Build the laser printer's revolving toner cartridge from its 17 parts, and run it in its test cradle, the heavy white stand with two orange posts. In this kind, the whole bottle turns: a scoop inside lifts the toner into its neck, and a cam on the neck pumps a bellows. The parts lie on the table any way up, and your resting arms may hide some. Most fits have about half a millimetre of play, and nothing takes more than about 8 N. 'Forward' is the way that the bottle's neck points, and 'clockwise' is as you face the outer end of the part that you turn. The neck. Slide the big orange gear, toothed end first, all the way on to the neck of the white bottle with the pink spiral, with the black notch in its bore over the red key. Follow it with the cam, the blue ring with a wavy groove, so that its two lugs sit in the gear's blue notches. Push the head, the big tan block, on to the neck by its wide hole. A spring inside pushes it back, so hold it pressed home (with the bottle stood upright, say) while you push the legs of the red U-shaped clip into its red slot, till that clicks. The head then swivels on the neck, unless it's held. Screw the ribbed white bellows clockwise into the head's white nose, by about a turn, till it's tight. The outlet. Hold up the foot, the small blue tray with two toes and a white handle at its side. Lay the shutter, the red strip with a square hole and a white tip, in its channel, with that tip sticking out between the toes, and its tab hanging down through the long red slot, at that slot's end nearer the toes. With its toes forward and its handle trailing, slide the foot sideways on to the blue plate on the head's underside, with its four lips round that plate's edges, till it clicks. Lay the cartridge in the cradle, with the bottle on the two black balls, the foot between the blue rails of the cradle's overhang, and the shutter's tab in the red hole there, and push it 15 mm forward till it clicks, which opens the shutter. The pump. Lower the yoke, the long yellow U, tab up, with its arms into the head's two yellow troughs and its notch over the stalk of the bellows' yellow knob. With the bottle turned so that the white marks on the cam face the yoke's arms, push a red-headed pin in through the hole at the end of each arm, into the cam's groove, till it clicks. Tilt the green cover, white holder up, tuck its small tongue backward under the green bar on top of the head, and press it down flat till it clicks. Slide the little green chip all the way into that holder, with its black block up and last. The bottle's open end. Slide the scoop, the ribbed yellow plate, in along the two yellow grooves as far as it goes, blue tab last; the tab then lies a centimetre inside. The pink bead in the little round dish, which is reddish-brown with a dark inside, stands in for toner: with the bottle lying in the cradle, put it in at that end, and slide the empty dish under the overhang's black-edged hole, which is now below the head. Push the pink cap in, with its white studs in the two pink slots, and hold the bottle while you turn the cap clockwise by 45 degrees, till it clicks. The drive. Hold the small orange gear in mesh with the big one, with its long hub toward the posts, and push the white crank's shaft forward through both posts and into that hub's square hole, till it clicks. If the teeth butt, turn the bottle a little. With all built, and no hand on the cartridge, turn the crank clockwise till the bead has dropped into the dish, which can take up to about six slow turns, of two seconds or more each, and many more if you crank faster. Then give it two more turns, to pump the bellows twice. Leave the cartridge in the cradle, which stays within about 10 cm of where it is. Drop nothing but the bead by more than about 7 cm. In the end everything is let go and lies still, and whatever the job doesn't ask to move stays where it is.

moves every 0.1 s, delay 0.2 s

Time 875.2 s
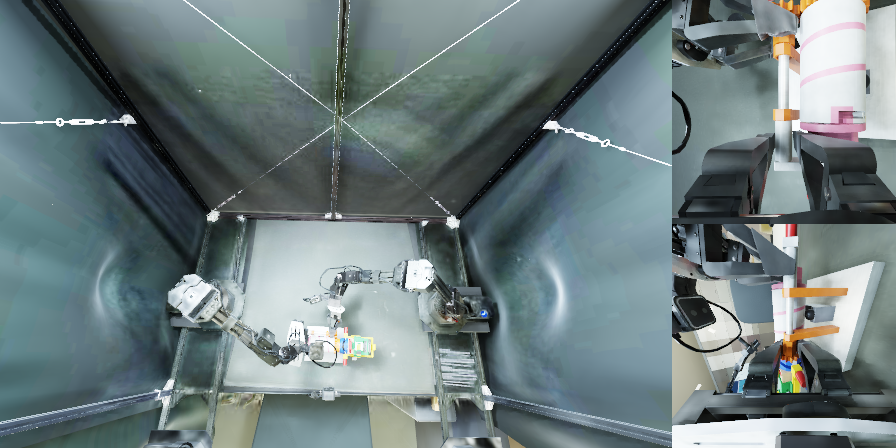C564 R504789272479531407506595531017 L486788276539584538504457590014

R494500501 L508496500
R494500501 L507497500
R494500501 L507496500
R494500501 L507497500
